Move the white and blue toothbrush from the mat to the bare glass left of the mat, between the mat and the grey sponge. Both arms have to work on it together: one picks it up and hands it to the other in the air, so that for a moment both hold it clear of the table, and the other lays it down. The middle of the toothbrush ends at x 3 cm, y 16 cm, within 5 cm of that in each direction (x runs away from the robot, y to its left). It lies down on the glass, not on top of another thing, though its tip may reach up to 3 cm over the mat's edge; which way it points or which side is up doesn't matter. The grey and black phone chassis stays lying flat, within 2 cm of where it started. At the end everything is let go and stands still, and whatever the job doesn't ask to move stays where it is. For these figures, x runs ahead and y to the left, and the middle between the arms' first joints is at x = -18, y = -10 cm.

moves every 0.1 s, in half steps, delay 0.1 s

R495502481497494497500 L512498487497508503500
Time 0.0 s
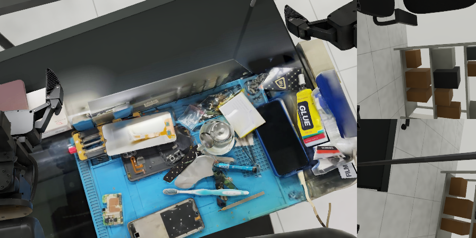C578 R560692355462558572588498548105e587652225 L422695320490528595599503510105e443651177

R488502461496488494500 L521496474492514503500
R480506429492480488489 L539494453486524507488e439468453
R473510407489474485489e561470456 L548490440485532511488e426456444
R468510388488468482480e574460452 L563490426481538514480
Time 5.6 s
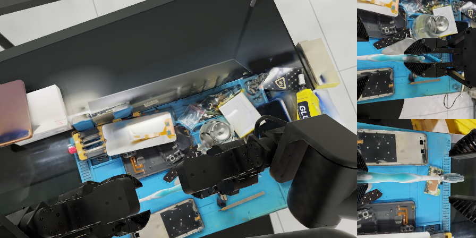C578 R504710263454587485469500595014e608639244 L481693255550585517531500405041e396628188

hold
L517524507500500500495
L535548514500500500495
L542560513500500500492
L539560512500500500494
L526544504498502499494
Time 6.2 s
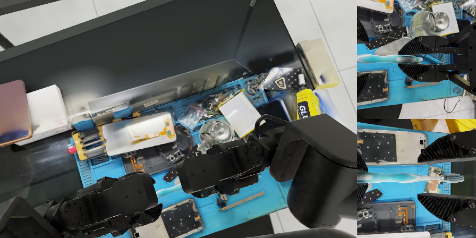C578 R504710263454587485469500595014e608639244 L488702258550585517532500405035e401634191

L516526502
L507510505500500500468
L504502502500500500469
L499500502502500501479
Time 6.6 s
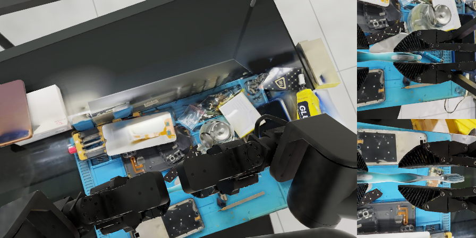C578 R504710263454587485469500595014e608639244 L490707259550585516531499405017e404637192

L500500500500500500489
L500500500500500500489
L500500500500500500489
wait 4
R500500500500500500527
R500498500500500500527
R500496500500500500523
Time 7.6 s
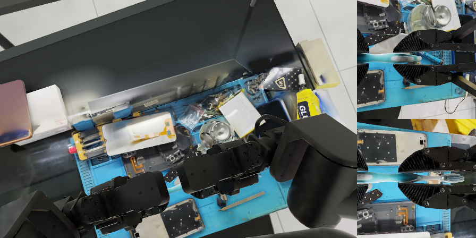C578 R504710263454587485469500595023e608639244 L490707259550585516531500405013e404637192

R502494501500498500509
R508484501 L483500495
R514474503 L466500488500498500490
R529464508 L437502485503476499490
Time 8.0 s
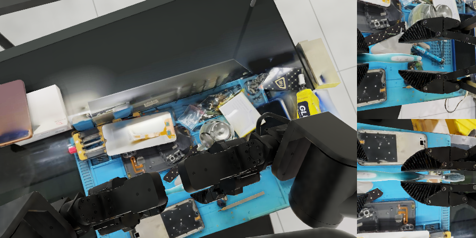C578 R505708263454587485469500595039e610637244 L489707258551585516531499405013e402635190

R543456511 L421504483503454497490
R555464514 L402512475503442499490
R557474513 L391514475503436499490
R549486512 L388518473501434498490
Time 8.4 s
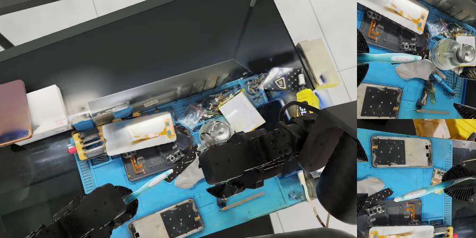C578 R513700266454587484469500595039e616631245 L472707256544583535560502420013e401625172

R537492509 L384522476501434498490
R519498501 L382524477503434499490
R507500499 L382526477503434499490
R502500494 L393544477502432496490
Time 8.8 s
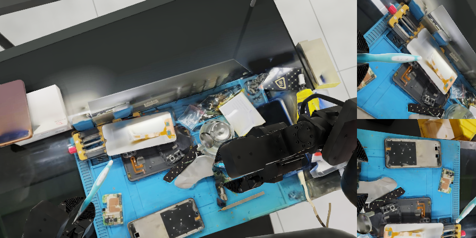C578 R519699268454588485469500595039e622625244 L450711253525581554590502456013e412617152

R502500496 L402558481503432497490
L434572486503440499490
L464578492503448499490
L492562499502470496490
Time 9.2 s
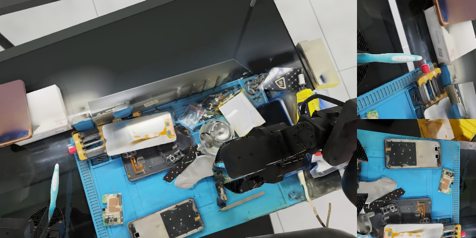C578 R519699268454587485469500595039e622625243 L433723250499579561600501500013e430621143

L500548500501490498490
L498530504
L503526499
L502516501
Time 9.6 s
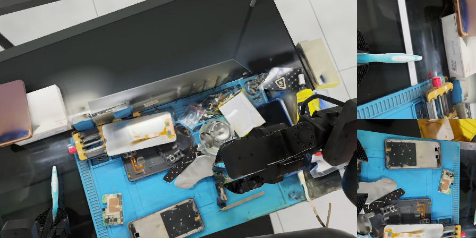C578 R519699267454587485469500595039e622625243 L433732250494579561600500509013e437627145

L500510500
L499504502
hold
hold
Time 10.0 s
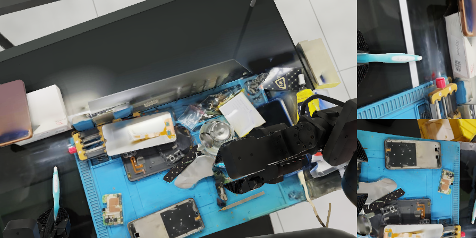C578 R519699267454587485469500595039e622625243 L433734250494579561600500509013e437628146

hold
hold
L502498501500500500529
L502498501500500500528
L500498500500500500525
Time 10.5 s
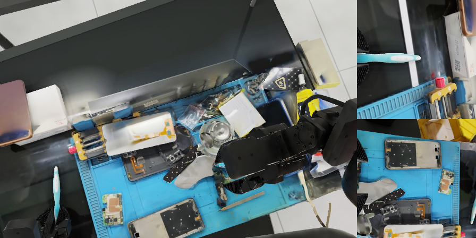C578 R519699267454587485469500595039e622625243 L433734250495579561600500509023e437628146

L501498498500500500510
L499482497
L500468496
L497448492
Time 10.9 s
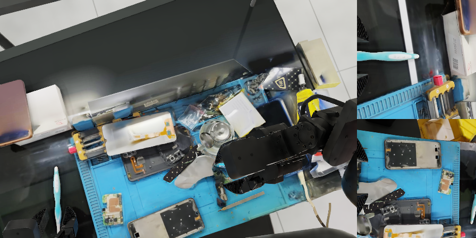C578 R519699267454587485469500595039e622625243 L433732250495579562600500509040e437626145

L498434488
L496430488
L498430488
L497446490
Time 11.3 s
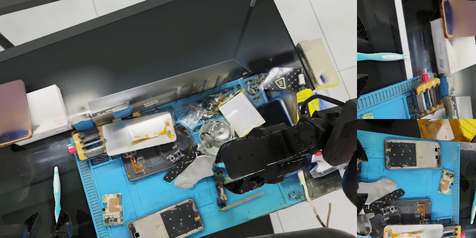C578 R519699267454587485469500595039e622625243 L434719248495579562600500509040e436620140

L498460495
L497480497
L496492498
L497500497
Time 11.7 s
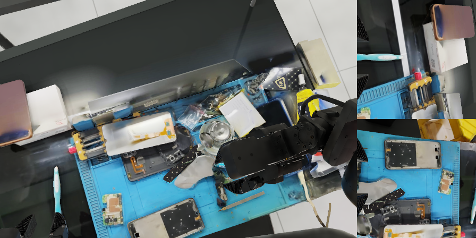C578 R519699267454587485469500595039e622625243 L434712247495579562600500509040e436615137

hold
hold
hold
hold
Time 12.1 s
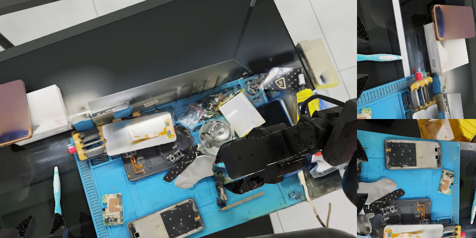C578 R519699267454587485469500595039e622625243 L433712247495579562600500509040e436615137

hold
hold
hold
hold
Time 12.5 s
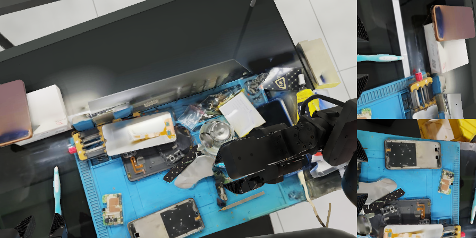C578 R519699267454587485469500595039e622625243 L433712247495579562600500509040e436615137

hold
hold
hold
hold
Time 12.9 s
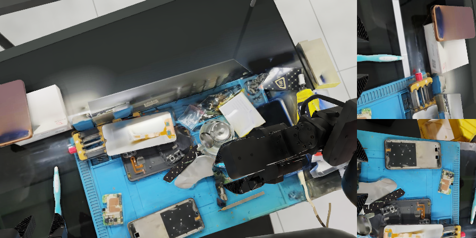C578 R519699267454587485469500595039e622625243 L433712247495579562600500509040e436615137

done
